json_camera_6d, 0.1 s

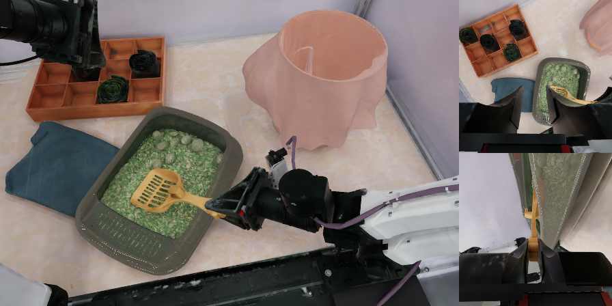R -28 100 642, -85 -18 50, 30 62 72, 15. L -244 -171 575, 24 -21 95, 95 27 -18, 42. Camera 716, 0 -53 -85
{"right": {"position": [-0.028, 0.100, 0.642], "rotation": [0.440, -0.764, 0.472, 0.301, 0.620, 0.725], "gripper": 0.015}, "left": {"position": [-0.244, -0.171, 0.575], "rotation": [0.213, -0.940, -0.267, 0.947, 0.266, -0.181], "gripper": 0.042}}

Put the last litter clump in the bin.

{"right": {"position": [-0.026, 0.105, 0.647], "rotation": [0.439, -0.760, 0.479, 0.306, 0.628, 0.716], "gripper": 0.000}, "left": {"position": [-0.244, -0.171, 0.575], "rotation": [0.214, -0.939, -0.269, 0.946, 0.268, -0.182], "gripper": 0.042}}
